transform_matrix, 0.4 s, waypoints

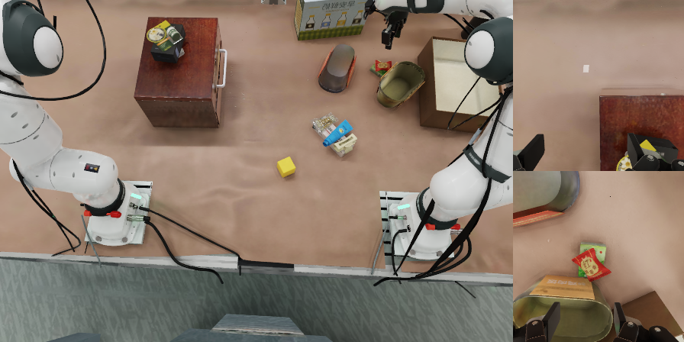R 608 -442 171, -11 -27 -96, 81 -58 7, 62. L 630 470 394, 8 4 -100, 1 -100 -4, 88. Camera -248 27 1080, 34 2 -94, 4 -100 0
right matrix: 0.571 0.813 -0.112 0.608 0.771 -0.578 -0.267 -0.442 -0.282 0.066 -0.957 0.171; gripper: 0.062
left matrix: 0.996 0.012 0.083 0.630 0.008 -0.999 0.044 0.470 0.083 -0.043 -0.996 0.394; gripper: 0.088

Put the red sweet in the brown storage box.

right matrix: 0.289 0.951 -0.109 0.616 0.895 -0.309 -0.322 -0.435 -0.340 -0.005 -0.941 0.094
